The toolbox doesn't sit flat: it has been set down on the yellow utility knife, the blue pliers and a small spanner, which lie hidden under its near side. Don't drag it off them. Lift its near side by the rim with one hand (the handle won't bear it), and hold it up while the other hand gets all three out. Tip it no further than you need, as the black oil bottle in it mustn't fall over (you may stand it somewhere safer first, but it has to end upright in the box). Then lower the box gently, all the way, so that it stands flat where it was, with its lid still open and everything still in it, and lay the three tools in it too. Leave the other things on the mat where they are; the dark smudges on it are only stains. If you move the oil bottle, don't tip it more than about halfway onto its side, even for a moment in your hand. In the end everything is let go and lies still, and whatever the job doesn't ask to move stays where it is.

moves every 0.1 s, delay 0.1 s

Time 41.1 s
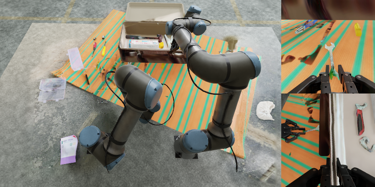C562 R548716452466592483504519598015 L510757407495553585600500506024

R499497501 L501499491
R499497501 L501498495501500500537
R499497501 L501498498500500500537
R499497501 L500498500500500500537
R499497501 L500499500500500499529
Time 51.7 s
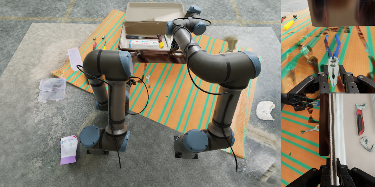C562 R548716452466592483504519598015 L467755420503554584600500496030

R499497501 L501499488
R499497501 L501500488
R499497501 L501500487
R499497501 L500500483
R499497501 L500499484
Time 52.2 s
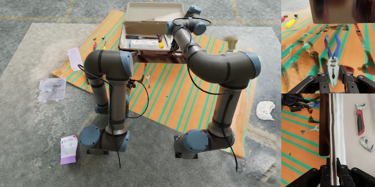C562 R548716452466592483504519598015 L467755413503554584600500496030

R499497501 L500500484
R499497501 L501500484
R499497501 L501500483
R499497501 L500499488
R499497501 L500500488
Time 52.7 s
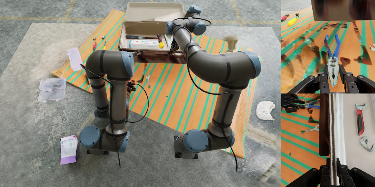C562 R548716452466592483504519598015 L468755406503554584600500496030

R499497501 L500501488
R499497501 L500501484
R499497501 L500501484
R499497501 L501501483
R499497501 L501502484
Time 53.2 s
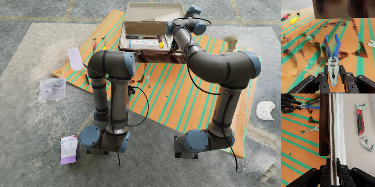C562 R548716452466592483504519598015 L467755399503554584600500496030

R499497501 L501501485
R499497501 L500501488
R499497501 L500500493500500500520
R499497501 L500500498500499500520
R499497501 L500500500500499500520
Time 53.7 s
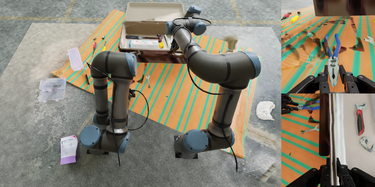C562 R548716452466592483504519598015 L467756395503555584600500496035

R499497501 L500499500500500500515
R499497501
R499497501
R499497501
R499497501
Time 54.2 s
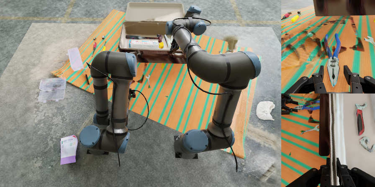C562 R548716452466592483504519598015 L467756395503555584600500496050

R499497501
R499497501
R499497501
R499497501
R499497501 L503481503
R499497501 L506462505
R499497501 L506466504
R499497501 L503486501
R499497501 L500502499
R499497501
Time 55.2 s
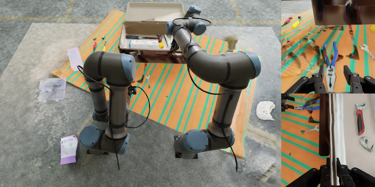C562 R548716452466592483504519598015 L469746397503554584600500496050

R499497501
R499497501
R499497501
R499497501
R499497501 L514487511
R499497501 L528473522
R499497501 L542460533501502500500
R499497501 L543462534500504500500
R499497501 L528476523500503500500
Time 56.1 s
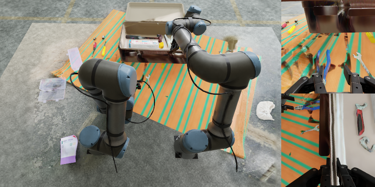C562 R548716452466592483504519598015 L483734407505555584600500494050

R499497501 L512489510
R499497501
R499497501
R499497501
R499497501
R499497501
R499497501
R499497501 L504501504
R499497501 L513504517
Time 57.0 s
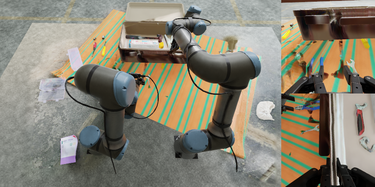C562 R548716452466592483504519598015 L485733409505555584600500493050

R499497501 L526508534
R499497501 L540513549500501500500
R499497501 L552517557
R499497501 L562521560501502500500
R499497501 L570524558
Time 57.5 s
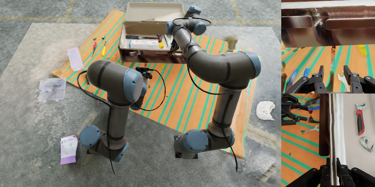C562 R548716452466592483504519598015 L504739429507554584600500492050

R499497501 L572526552
R499497501 L570525543500501500500
R499497501 L562523534
R499497501 L550519524501502500500
R499497501 L532512514
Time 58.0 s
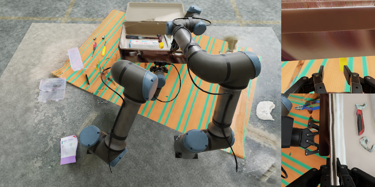C562 R548716452466592483504519598015 L534749448508553584600500490050

R499497501 L514506506
R499497501 L503501501
R499497501
R499497501
R499497501
R499497501
R499497501
R499497501
R499497501
R499497501 L501503505
R499497501 L502507510
R499497501 L503510514
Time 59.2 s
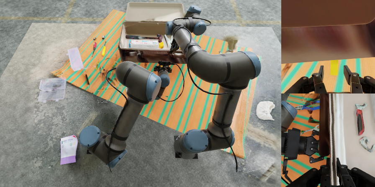C562 R548716452466592483504519598015 L538751450509553584599500489050

R499497501 L503511514
R499497501 L504510514
R499497501 L502508510
R499497501 L501507506
R499497501 L500507503
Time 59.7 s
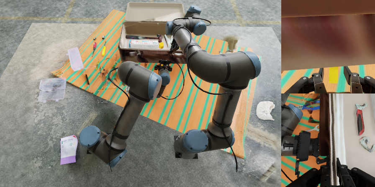C562 R548716452466592483504519598015 L539755455509553584599500489050

R499497501 L500505503500500500460
R499497501 L500503502500500500460
R499497501 L500501501500500500460
R499497501 L500501501500500500465
R499497501 L500501500500500500479
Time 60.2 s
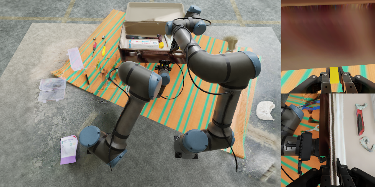C562 R548716452466592483504519598015 L539756456509553584599500490022

R499497501 L500501500500500500479
R499497501 L500501500500500500479
R499497501
R499497501
R499497501
R499497501
R499497501 L499501494
R499497501 L498501488
R499497501 L497500483
R499497501 L498500482
R499497501 L498499483
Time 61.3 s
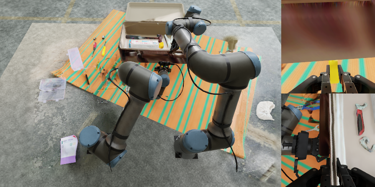C562 R548716452466592483504519598015 L538756451509553584599500490022

R499497501 L498499483
R499497501 L499499488
R499497501 L499499488
R499497501 L499498487
R499497501 L498498483
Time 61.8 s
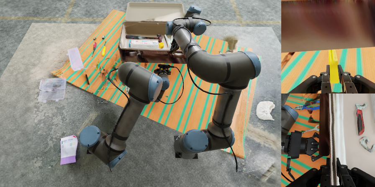C562 R548716452466592483504519598015 L537756445509553584599500490022

R499497501 L498498483
R499497501 L497497483
R499497501 L498497483
R499497501 L499497489
R499497501 L499497489
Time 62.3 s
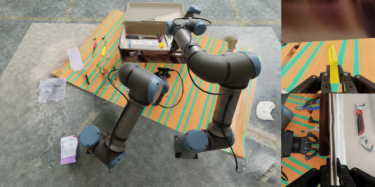C562 R548716452466592483504519598015 L536756438509553584599500489022

R499497501 L498497488
R499497501 L498497483
R499497501 L498497484
R499497501 L498497484
R499497501 L498496484
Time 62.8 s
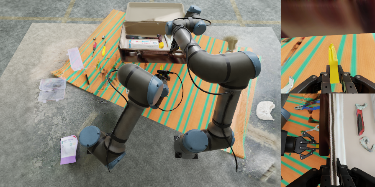C562 R548716452466592483504519598015 L535755432509553584599500490022

R499497501 L499497489
R499497501 L499484475493500500490
R499497501 L499472460486500501490
R499497501 L500461444481500501490
R499497501 L500462445482500501490
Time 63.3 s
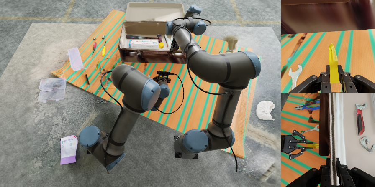C562 R548716452466592483504519598015 L534746415507567574599501490022

R499497501 L498452461488508501490
R499497501 L497442477495516501490
R499497501 L497459493500514500490
R499497501 L499482497501506500490
R499497501
